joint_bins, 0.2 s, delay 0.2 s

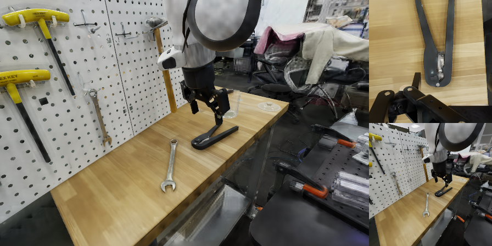R joints -104 -20 135 -142 5 149 -64, 412 178 101, 0 -26 -97, -100 -1 0, 88. Camera 99 513 338, 68 -55 -49, -64 -77 -3

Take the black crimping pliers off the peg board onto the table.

128 127 128 129 129 128 128 253
